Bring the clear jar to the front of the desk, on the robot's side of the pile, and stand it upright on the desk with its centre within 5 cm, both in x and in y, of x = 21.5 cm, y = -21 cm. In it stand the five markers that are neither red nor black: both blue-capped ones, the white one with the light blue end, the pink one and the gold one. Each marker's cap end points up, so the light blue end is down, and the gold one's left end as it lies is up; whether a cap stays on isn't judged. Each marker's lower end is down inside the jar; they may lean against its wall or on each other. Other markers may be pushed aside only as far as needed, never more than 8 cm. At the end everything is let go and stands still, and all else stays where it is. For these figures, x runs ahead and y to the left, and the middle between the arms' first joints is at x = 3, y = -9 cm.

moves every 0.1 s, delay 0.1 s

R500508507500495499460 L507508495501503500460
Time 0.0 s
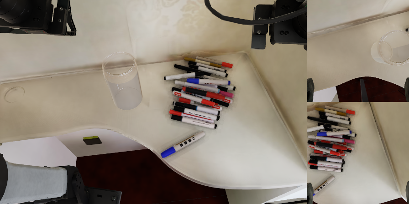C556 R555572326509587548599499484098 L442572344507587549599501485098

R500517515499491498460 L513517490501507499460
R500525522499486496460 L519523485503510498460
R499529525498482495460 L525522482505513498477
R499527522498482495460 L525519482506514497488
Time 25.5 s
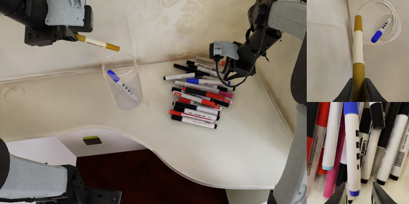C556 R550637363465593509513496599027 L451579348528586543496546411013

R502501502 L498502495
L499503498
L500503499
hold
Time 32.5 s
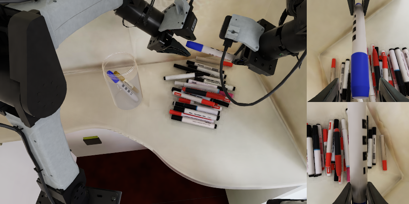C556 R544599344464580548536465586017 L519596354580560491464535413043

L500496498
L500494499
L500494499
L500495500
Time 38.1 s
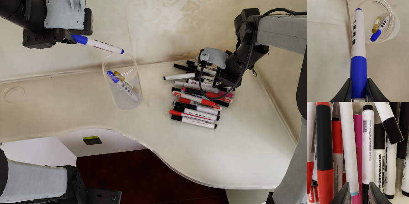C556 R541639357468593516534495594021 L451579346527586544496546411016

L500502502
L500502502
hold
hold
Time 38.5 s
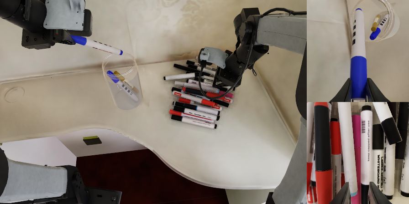C556 R541639357468593517534495594021 L450579346526586543495546411016

hold
hold
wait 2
R498504499499498500500 L501505501497503503490
R496508499499496500500 L502512503494505507490
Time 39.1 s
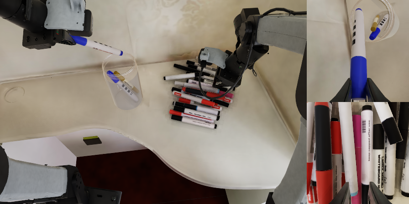C556 R541639357468593516534496594021 L450580346526587541495544410016

R494511498498496500500 L505516508491508513490
R493511497498495500500 L508515512490510517490
R493509497498496500500 L513516515489511519490
R494508498499496500500 L515519517489511520490
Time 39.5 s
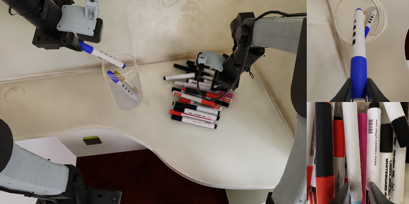C556 R540643356468594512532499595021 L454587349518595525481529406016

R495508497499497500500 L518520516490512520490
R495508497499497500500 L519519515490512519490
R496506498499497500500 L517519512492513520490
R497504498 L515521511494513520490
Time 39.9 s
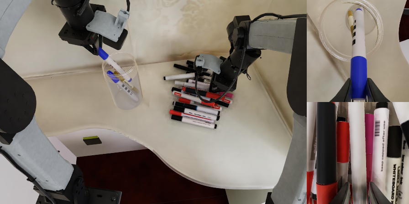C556 R539645356468594510531501595021 L461595352504599511464511407016

R498502499 L513525507494513522490
R498501499 L512527505495512523490
R498501499 L509528504498509521490
R498501499 L505528503500506518490
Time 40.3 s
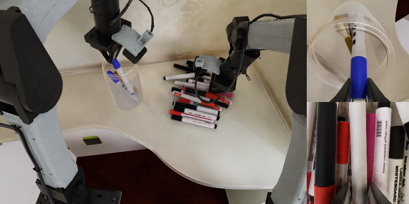C556 R539645356468594509531501595021 L467605353485599502450494414016

R498501499 L500524501501503513490
L498520501502501510490
R499501499500499501479 L498512500502500507514
R499501499500500501479 L499506500502499505510
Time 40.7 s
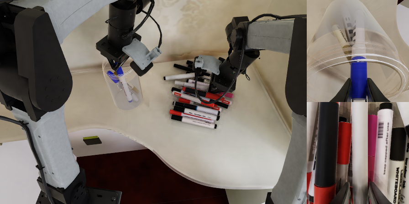C556 R538645355468594509529501596013 L468612353473596502447487416018

R500501499500500501487 L500503501502499503507
R500501499500500501487 L500503501
R500501499500500501487 L501503501
L501504501
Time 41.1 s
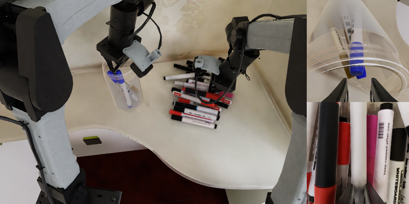C556 R538645356468594509529501596013 L468612353472596503447487416026

R499496500501500501490 L502491500502500501500
R500492501502500500490 L504479499503501500500
R500485503504501500490 L512471502504501492514
R500478504506501500490 L521467504504501485514
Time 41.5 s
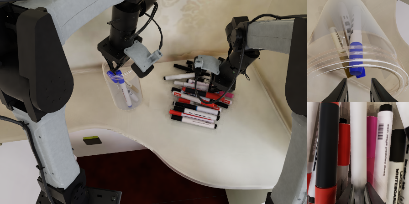C556 R538645356467594509529501596013 L469609353471596505447488416032

R500471505508501501490 L528470503502501478507
R500464507510501501490 L533474500500501473500
R501456504510501501490 L536478498498502471500
R502452501508501501490 L536478498497502469500
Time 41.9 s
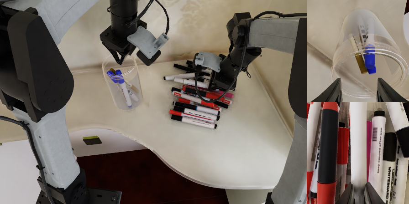C556 R538640357467593514529496596013 L477603354490599506446500416039

R504449496507501501490 L537479499497502469500
R506445497509501501490 L538480499497503468500
R509441496514502502490 L539481499497503468500
R513441494517503502490 L540480501497503467500
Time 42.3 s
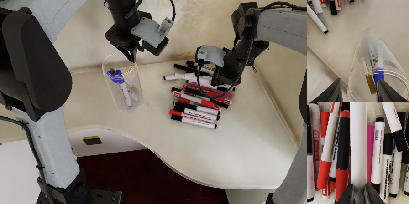C556 R538629354466593517528493596013 L486601354516599501447509415039

R516445487517504502490 L539480500497503467500
R517453482514504502490 L539480500497503466500
R517457481513503502490 L539482498496503467500
R517458481513503503490 L537482495495503467500
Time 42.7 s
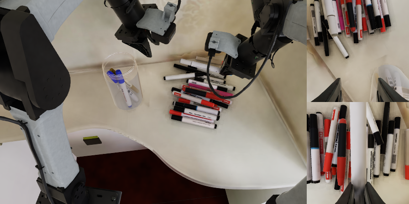C556 R543614350466588532532479592013 L497599356544590498451522415039

R516458480513503503490 L537480494495503467500
R515460479513503502490 L534478493495502468500
R510471484509502502490 L524477492496501475500
R505480488506502501490 L523475491495501476500
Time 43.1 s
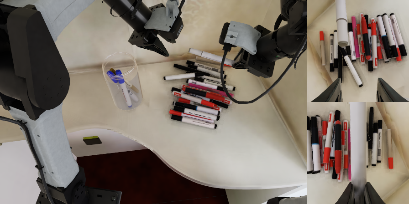C556 R546604345465583544534468588013 L507599356563578494456529415039

R500487491503502501490 L524473493497501476500
R500490492 L521474493497501479500
R499490493 L518478488497501485500
R499491494 L516481488498501489500
